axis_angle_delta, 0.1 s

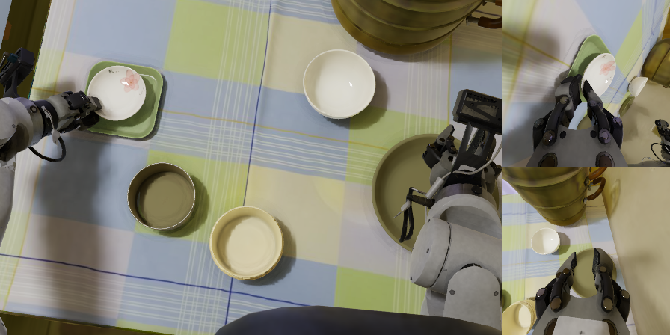R 469 -215 221, 80 -14 -58, -18 -98 0, 31. L 511 358 32, 50 -39 -77, 45 -65 62, 2. Camera 185 44 1048, 24 3 -97, 12 -99 0

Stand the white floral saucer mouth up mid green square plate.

right position: 0.0 0.0 0.0; rotation: -0.61 -0.66 -0.43 0.1; gripper: 3.0
left position: -0.1 -0.2 -1.0; rotation: -0.27 0.88 -0.39 0.4; gripper: 0.0
